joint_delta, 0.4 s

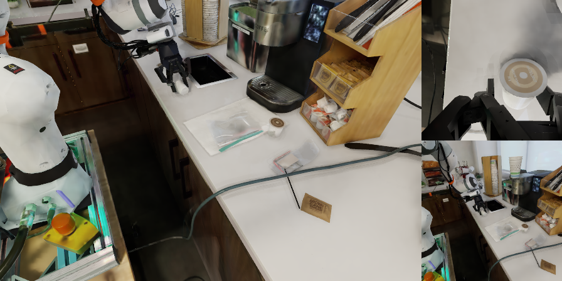R joints 37 12 -2 -131 -31 129 134, 435 219 25, 9 -39 -92, 97 22 0, 50. Camera 170 -541 483, 34 66 -67, 89 -46 0

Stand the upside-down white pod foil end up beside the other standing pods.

R504510496510501498493450
